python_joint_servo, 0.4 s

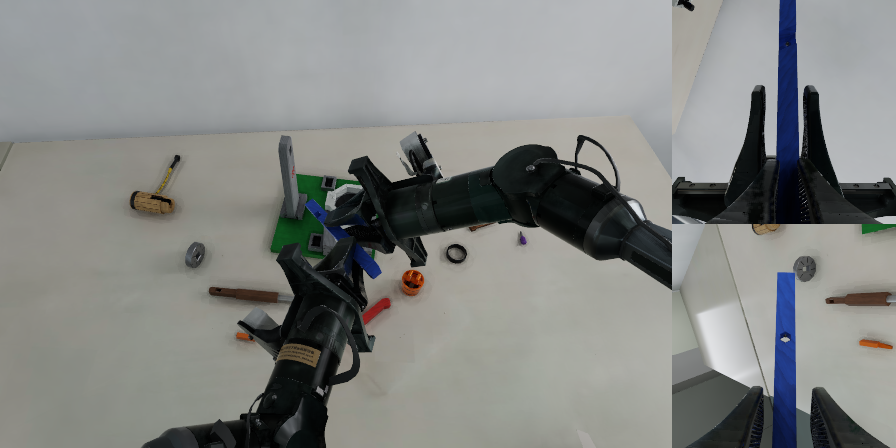R joints 26 94 -66 64 46 10, 310 2 250, 21 81 -55, -28 -49 -82, 28. L joints -70 89 -41 -71 -60 -80, 258 -1 272, 93 -34 -13, 29 48 83, 12. Camera -2 27 714, 56 -3 -83, -5 -100 0
right.servo_j([0.455, 1.636, -1.145, 1.121, 0.805, 0.168])
right.gripper.move(0.028)
left.servo_j([-1.222, 1.545, -0.723, -1.246, -1.043, -1.391])
left.gripper.move(0.012)

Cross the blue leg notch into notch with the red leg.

right.servo_j([0.470, 1.655, -1.153, 1.135, 0.778, 0.158])
left.gripper.move(0.000)
